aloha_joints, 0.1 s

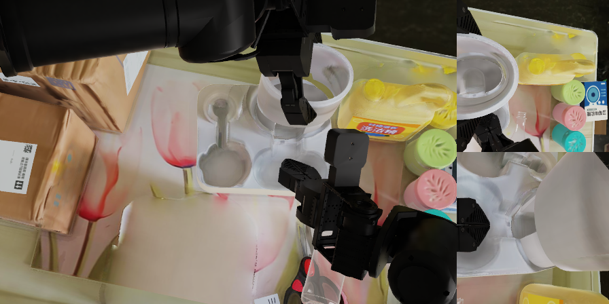R joints -10 -27 27 -115 -82 59 -43, 411 -36 24, 42 40 -81, 32 -90 -29, 0. L joints -104 20 -107 -82 67 51 -36, 505 -30 179, 4 -34 -94, -99 -12 0, 90. Camera 204 14 958, 22 6 -97, 26 -97 0
[-1.814, 0.346, -1.868, -1.436, 1.173, 0.889, -0.634, 0.83, -0.180, -0.477, 0.465, -2.000, -1.423, 1.022, -0.759, 0.00]

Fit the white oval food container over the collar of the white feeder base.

[-1.805, 0.353, -1.867, -1.445, 1.174, 0.889, -0.618, 0.70, -0.180, -0.477, 0.467, -1.997, -1.423, 1.024, -0.761, 0.00]
